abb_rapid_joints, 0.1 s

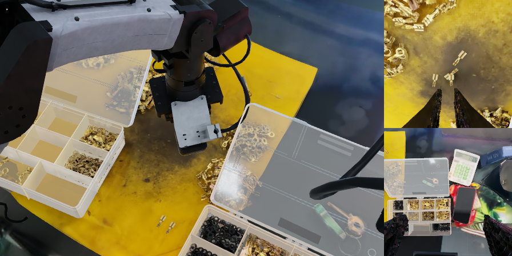R joints -14 78 99 -83 -7 -13, 281 -276 306, 47 1 -88, 1 -100 0, 94. L joints -20 127 101 -63 0 115, 404 88 31, 1 0 -100, -71 71 -1, 18. Camera 18 -161 739, 45 28 -85, 52 -86 -1
T_ROB_R: MoveAbsJ [-13.8,77.8,98.8,-83.3,-6.7,-13.1], vmax, fine, tool0;
T_ROB_R: g_MoveTo 94.0;
T_ROB_L: MoveAbsJ [-20.0,127.2,100.8,-62.8,-0.2,114.7], vmax, fine, tool0;
T_ROB_L: g_MoveTo 18.1;

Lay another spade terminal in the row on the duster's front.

T_ROB_L: MoveAbsJ [-19.3,128.1,100.3,-62.3,-0.3,114.8], vmax, fine, tool0;
T_ROB_L: g_MoveTo 18.9;
